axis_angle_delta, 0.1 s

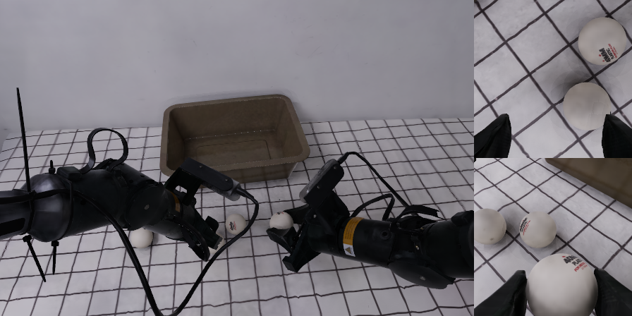R 298 -42 79, 52 62 -59, 77 -64 -1, 39. L 300 108 74, 35 -19 -92, -54 -84 -4, 57. Camera 10 16 551, 69 3 -73, 0 -100 -4

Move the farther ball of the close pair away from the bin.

right position: -1.1 3.7 -1.2; rotation: -0.11 0.97 -0.19 0.9; gripper: 3.6
left position: -0.6 4.1 1.0; rotation: 0.25 0.35 0.90 6.2; gripper: 5.8
